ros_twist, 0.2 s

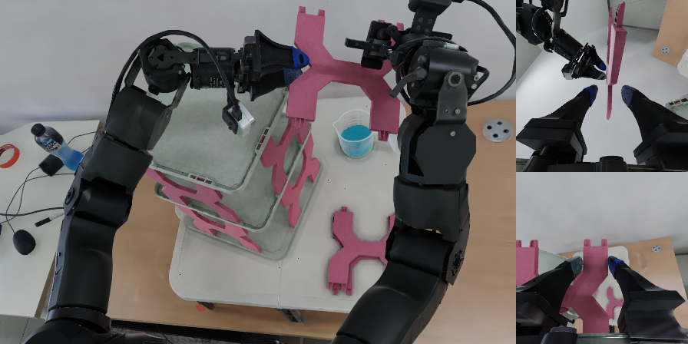R 496 -208 457, 80 25 -55, 5 -93 -36, 41. L 432 -83 481, 21 -93 -31, 23 36 -90, 40. Camera -3 -203 993, 44 27 -86, 14 -96 -23

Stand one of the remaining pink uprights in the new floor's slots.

right_twist: {linear: {x: 0.000, y: 0.000, z: 0.000}, angular: {x: 0.00, y: 0.00, z: 0.00}}
right_gripper: {position: 0.000}
left_twist: {linear: {x: 0.004, y: -0.030, z: -0.009}, angular: {x: 0.00, y: 0.00, z: -0.01}}
left_gripper: {position: 0.040}
